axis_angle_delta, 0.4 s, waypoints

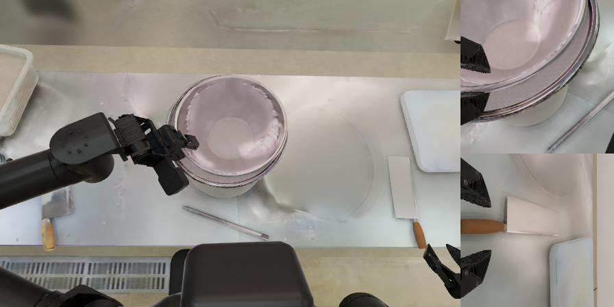R 158 -686 87, 82 -1 -57, -1 -100 1, 60. L 404 115 299, 24 -34 -91, -46 78 -41, 21. Camera 130 21 1055, 33 -2 -94, 1 -100 3

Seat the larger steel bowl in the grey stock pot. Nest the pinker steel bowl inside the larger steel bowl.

right position: 0.0 0.0 0.0; rotation: -0.32 0.75 0.58 0.1; gripper: 6.0
left position: -0.9 1.8 4.0; rotation: -0.07 0.15 0.99 1.1; gripper: 3.5
